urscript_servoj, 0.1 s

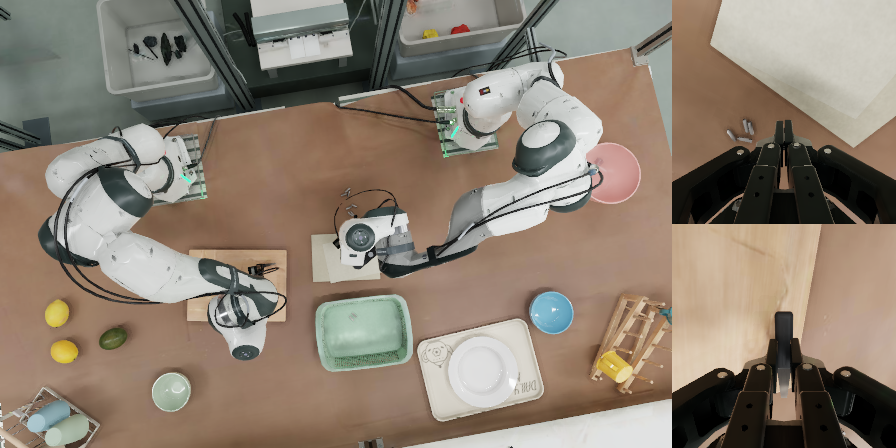R joints 19 24 9 -121 15 114 110, 345 -260 65, -57 4 -82, -82 2 57, 12. L joints 6 44 -65 -122 45 131 -117, 278 46 78, -10 -4 -99, 50 -86 -2, 4. Camera 344 -4 1380, -7 1 -100, 18 98 0
servoj([0.3370, 0.4137, 0.1570, -2.1156, 0.2673, 1.9837, 1.9188]) # right
rq_move(220) # right
servoj([0.0992, 0.7634, -1.1270, -2.1291, 0.7851, 2.2943, -2.0449]) # left
rq_move(243) # left

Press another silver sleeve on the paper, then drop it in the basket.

rq_move(255) # right
servoj([0.0925, 0.8168, -1.0813, -2.0703, 0.7398, 2.3837, -2.1754]) # left
rq_move(255) # left
